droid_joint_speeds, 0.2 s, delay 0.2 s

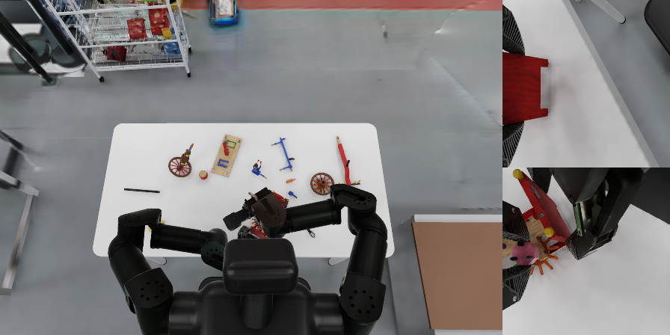R joints -71 -23 100 -121 19 70 79, 326 -13 78, 1 -2 -100, 86 52 0, 27. L joints -56 37 -103 -128 -82 -16 -72, 274 -15 37, 44 -25 -86, 50 86 0, 74. Camera 29 1 1346, 37 1 -93, 1 -100 -1

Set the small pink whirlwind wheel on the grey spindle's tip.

[0.04, 0.03, -0.01, 0.01, 0.01, 0.22, -0.01, 1.00, 0.00, 0.00, 0.00, 0.00, 0.00, 0.00, 0.00, 0.65]
